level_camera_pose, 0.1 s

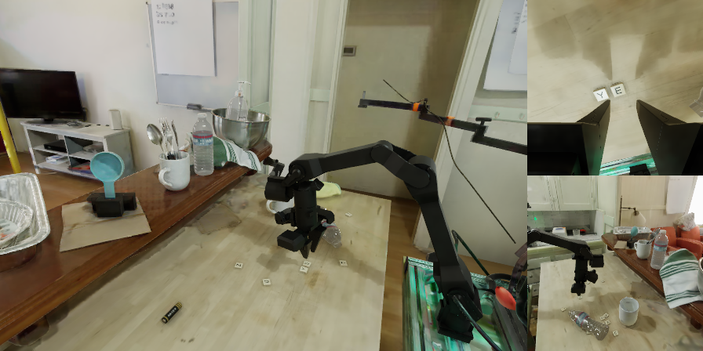R 144 492 645, 15 99 -6, 67 -6 74, 31. Camera 536, 2 39 92, 100 -4 0
R536623411515599494567494574031

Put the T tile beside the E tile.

R543623413510599495584494554031
